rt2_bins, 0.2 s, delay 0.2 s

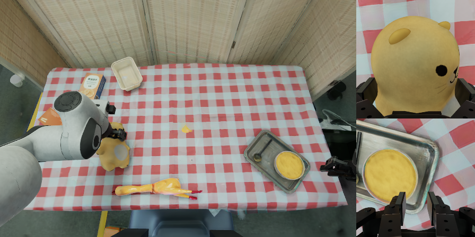R 341 -526 171, 9 17 -98, -46 -87 -19, 25. L 467 277 108, -1 0 -100, -6 -100 0, 85. Camera 246 -14 864, 38 2 -92, 2 -100 -2

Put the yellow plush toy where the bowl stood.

0 128 128 128 128 128 128 179 128 128 128 128 128 128 120
